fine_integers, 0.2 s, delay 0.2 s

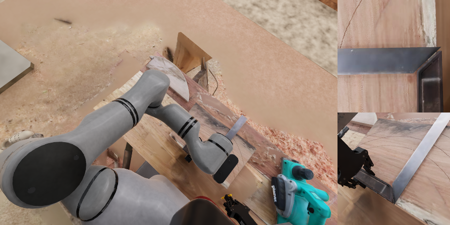R 166 -169 100, 22 59 -78, 58 -72 -38, 6. L 206 39 54, -1 -1 -100, -100 2 1, 30. Camera 126 122 721, 21 17 -96, 68 -74 2
16600,-16855,9976,-24462,-7075,-5411,621,20552,3930,5427,21976,-22324,18,3046

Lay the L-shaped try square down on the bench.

16548,-19658,9823,-26059,-5920,-2485,0,20549,3935,5449,21986,-22311,9,0
